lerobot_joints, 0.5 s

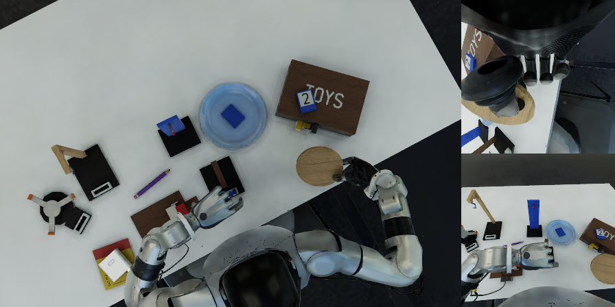R joints 59 -59 -30 -15 38 29 39, 108 -274 70, 25 92 -30, -44 39 81, 7, tips -3 -79 132, -4 -100 129, 5 -76 88, 19 -80 86, 30 -85 75. L joints -7 41 -22 -39 39 -38 -36, 147 1 132, 1 -31 -95, 10 -94 31, 52, tips -6 65 137, -7 131 135, 7 79 84, 22 81 85, 36 82 77. Camera 183 -22 1339, 6 -3 -100, -40 -92 0
{"right_j1.pos": 58.8, "right_j2.pos": -58.8, "right_j3.pos": -29.8, "right_j4.pos": -14.6, "right_j5.pos": 37.8, "right_j6.pos": 28.9, "right_j7.pos": 39.0, "right_grip.pos": 9, "right_thumb_x.pos": -2.7, "right_thumb_y.pos": -78.5, "right_thumb_z.pos": 132.4, "right_index_x.pos": -4.0, "right_index_y.pos": -99.9, "right_index_z.pos": 129.2, "right_middle_x.pos": 5.1, "right_middle_y.pos": -75.9, "right_middle_z.pos": 87.6, "right_ring_x.pos": 19.2, "right_ring_y.pos": -79.6, "right_ring_z.pos": 85.6, "right_little_x.pos": 30.3, "right_little_y.pos": -84.9, "right_little_z.pos": 75.1, "left_j1.pos": -7.0, "left_j2.pos": 41.1, "left_j3.pos": -22.5, "left_j4.pos": -39.3, "left_j5.pos": 38.8, "left_j6.pos": -38.0, "left_j7.pos": -36.1, "left_grip.pos": 61, "left_thumb_x.pos": -6.3, "left_thumb_y.pos": 65.2, "left_thumb_z.pos": 137.3, "left_index_x.pos": -7.4, "left_index_y.pos": 131.4, "left_index_z.pos": 134.5, "left_middle_x.pos": 6.7, "left_middle_y.pos": 78.7, "left_middle_z.pos": 84.5, "left_ring_x.pos": 21.6, "left_ring_y.pos": 81.0, "left_ring_z.pos": 84.6, "left_little_x.pos": 35.6, "left_little_y.pos": 81.9, "left_little_z.pos": 77.0}

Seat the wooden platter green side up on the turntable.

{"right_j1.pos": 53.6, "right_j2.pos": -59.4, "right_j3.pos": -32.6, "right_j4.pos": -21.2, "right_j5.pos": 29.7, "right_j6.pos": 20.4, "right_j7.pos": 31.5, "right_grip.pos": 0, "right_thumb_x.pos": -2.7, "right_thumb_y.pos": -78.5, "right_thumb_z.pos": 132.5, "right_index_x.pos": -4.0, "right_index_y.pos": -99.9, "right_index_z.pos": 129.2, "right_middle_x.pos": 5.1, "right_middle_y.pos": -75.9, "right_middle_z.pos": 87.7, "right_ring_x.pos": 19.2, "right_ring_y.pos": -79.6, "right_ring_z.pos": 85.6, "right_little_x.pos": 30.3, "right_little_y.pos": -84.9, "right_little_z.pos": 75.1, "left_j1.pos": 2.1, "left_j2.pos": 41.0, "left_j3.pos": -16.3, "left_j4.pos": -35.7, "left_j5.pos": 23.3, "left_j6.pos": -32.5, "left_j7.pos": -35.1, "left_grip.pos": 59, "left_thumb_x.pos": -6.2, "left_thumb_y.pos": 65.6, "left_thumb_z.pos": 137.3, "left_index_x.pos": -7.3, "left_index_y.pos": 131.2, "left_index_z.pos": 134.6, "left_middle_x.pos": 6.7, "left_middle_y.pos": 78.7, "left_middle_z.pos": 84.5, "left_ring_x.pos": 21.6, "left_ring_y.pos": 81.0, "left_ring_z.pos": 84.6, "left_little_x.pos": 35.6, "left_little_y.pos": 81.9, "left_little_z.pos": 76.9}
